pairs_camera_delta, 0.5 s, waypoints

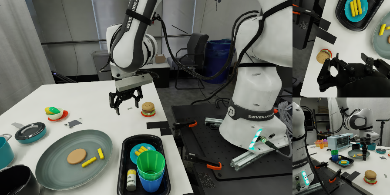R -83 59 646, 4 88 47, -85 28 -44, 88. Camera 449, -4 -88 -48

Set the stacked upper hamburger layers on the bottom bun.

position x=+88 y=-49 z=+86 rotation rx=-0.3 ry=-13.8 rz=-7.0 grip=-1
